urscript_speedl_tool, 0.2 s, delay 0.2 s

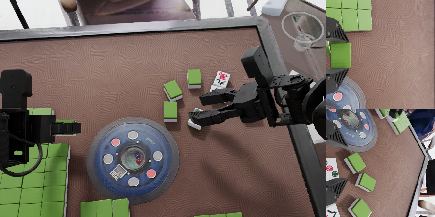R 87 683 381, -74 63 23, 48 26 84, 63. L -241 681 328, 10 89 45, 99 -9 -5, 49. Camera 752, 0 87 49, 100 0 0

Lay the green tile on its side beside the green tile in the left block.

speedl(in_tool([-0.014, 0.003, 0.006, -0.24, -0.14, -0.37]), a=5) # right
rq_move(105) # right
speedl(in_tool([-0.003, -0.009, 0.016, 0.18, -0.30, -0.13]), a=5) # left
rq_move(239) # left
